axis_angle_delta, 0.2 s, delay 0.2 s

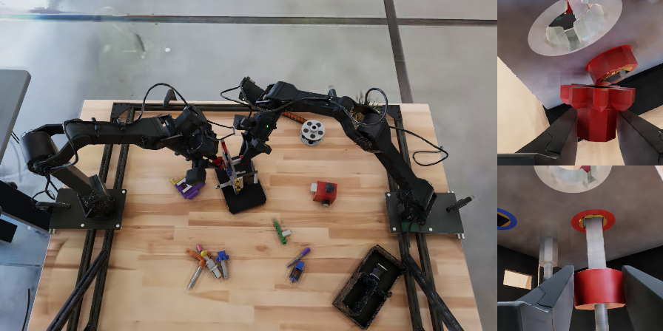R 145 38 88, -63 52 -58, 75 24 -61, 26. L 132 122 80, -4 -60 -80, -100 5 1, 20. Camera -300 14 1030, 41 1 -91, 1 -100 0

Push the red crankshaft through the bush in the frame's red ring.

right position: 0.3 -1.4 0.0; rotation: 0.30 -0.95 -0.04 9.2; gripper: 0.0
left position: 0.0 -0.1 0.3; rotation: -0.96 -0.27 -0.04 0.4; gripper: 0.0
